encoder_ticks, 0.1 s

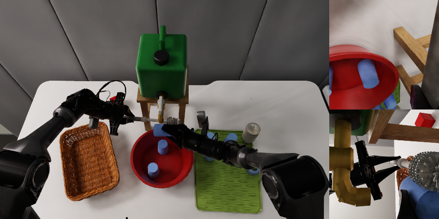R joints 20 112 -45 -54 -59 108, 357 0 191, 44 87 -20, -3 -21 -98, 38. L joints -9 104 -78 -31 48 -72, 413 136 171, 25 -45 -85, 94 -9 33, 14. Camera -6 -23 896, 54 4 -84, 5 -100 -2
2272,3319,1534,1438,1376,3280,38,1941,3231,1163,1696,2594,1231,14

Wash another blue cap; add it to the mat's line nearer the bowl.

2272,3319,1534,1438,1376,3280,0,2018,3236,1169,1664,2626,1318,0
